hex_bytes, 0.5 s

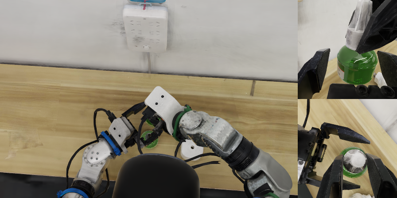R 15 1023 263, -52 76 39, 61 2 79, 26. L 17 1049 267, 80 1 60, 60 0 -80, 62. Camera 1175, 0 96 28, 100 0 0

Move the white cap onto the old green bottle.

7F98068007F97FE800CD07DC8097F29134997AD3BC
